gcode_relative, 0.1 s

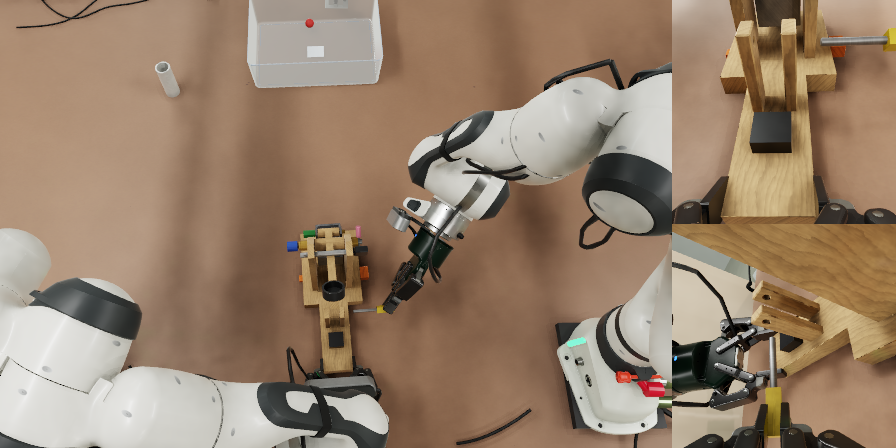R 80 -109 83, -70 56 -44, 55 3 -83, 12. L -22 -6 20, 77 6 -64, 7 -100 -1, 61. Camera -239 -15 1154, 42 1 -91, 0 -100 -1

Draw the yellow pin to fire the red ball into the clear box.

T1 G91 G1 X0.0 Y0.0 Z0.0 A0.1 B0.1 C0.0 S0.0
T2 G91 G1 X0.0 Y0.0 Z0.0 A0.0 B0.0 C0.0 S20.5
